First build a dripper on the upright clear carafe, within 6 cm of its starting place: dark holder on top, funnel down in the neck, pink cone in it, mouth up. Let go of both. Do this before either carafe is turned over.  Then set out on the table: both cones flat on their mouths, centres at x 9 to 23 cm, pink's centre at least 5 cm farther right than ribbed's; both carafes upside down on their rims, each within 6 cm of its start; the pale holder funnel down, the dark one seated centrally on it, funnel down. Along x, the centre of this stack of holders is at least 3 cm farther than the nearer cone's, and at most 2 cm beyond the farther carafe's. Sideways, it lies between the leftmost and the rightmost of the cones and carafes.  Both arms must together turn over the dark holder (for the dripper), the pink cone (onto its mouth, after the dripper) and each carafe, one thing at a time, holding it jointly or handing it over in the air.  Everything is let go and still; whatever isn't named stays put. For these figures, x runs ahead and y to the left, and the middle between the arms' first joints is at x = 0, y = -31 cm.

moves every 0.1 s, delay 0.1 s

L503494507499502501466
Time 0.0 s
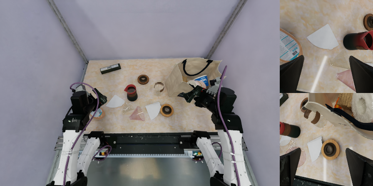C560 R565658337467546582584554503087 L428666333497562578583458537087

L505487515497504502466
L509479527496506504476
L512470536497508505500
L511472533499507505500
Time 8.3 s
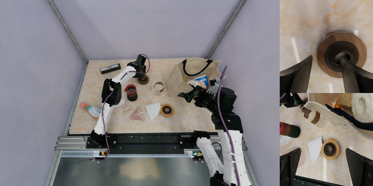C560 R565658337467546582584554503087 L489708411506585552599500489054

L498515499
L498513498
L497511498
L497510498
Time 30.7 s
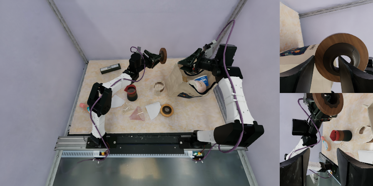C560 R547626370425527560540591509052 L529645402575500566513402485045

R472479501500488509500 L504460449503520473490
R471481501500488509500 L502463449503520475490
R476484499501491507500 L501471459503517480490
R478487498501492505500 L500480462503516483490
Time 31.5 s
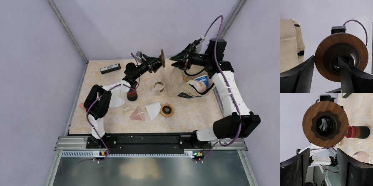C560 R534621371415519549528595511052 L530633383583471547475404485045

R490497501 L501502481502508494490
R492498501 L501508485501507496490
R492498501 L502513489500506497490
R493499501 L503516491499505498490
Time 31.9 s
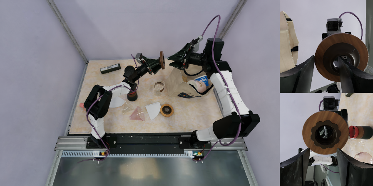C560 R532620371414518548527595513052 L530631378583465542469406484045

R493500501 L503520492499505499490
R494501501 L504522494498505500490
R495501501 L505523496497505501490
R496501501 L506522498497504501490
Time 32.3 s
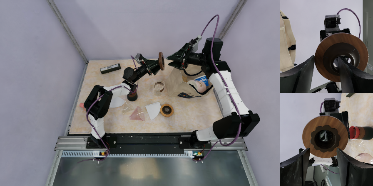C560 R530620371414518548527595513052 L529630376583461540466408482045

R497502501 L506523499496504502490
R497502501 L507524500496503502490
R497502501 L507525500496503503490
R497502500 L507525500496503503490
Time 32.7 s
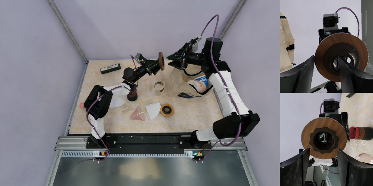C560 R530619371414518548527595513052 L529630376583460539465408482045

R497502500 L507525501496503503490
R497502500 L507525501496503503490
R497502500 L507525501496503503490
R497502500 L507525501496503502490
R498502500 L507525501496503503490
R499502501 L507523501496503502490
R500503501 L506521500496503502490
R500503501 L505519500496503502490
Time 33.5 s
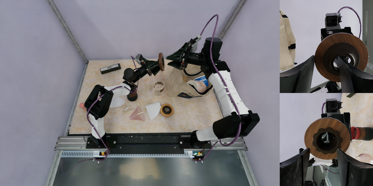C560 R529619371414517548527595514052 L529631376583461539465408482045

R500502500 L505519501496502502490
L505519501496502502490
R500502500 L505519501496502502490
L505518501496502502490
R500502500 L505518501497502502490
R500502500 L505518501497502502490
R500502500 L505518501496502502490
R500502500 L505518501497502502490
R500502500 L505518501497502502490
R500502500 L505518501497502502490
R500502500 L505518501497502502490
R499501500 L504515501497502501490
R497500500 L503511500498502501490
R496498500 L501504499500501500490
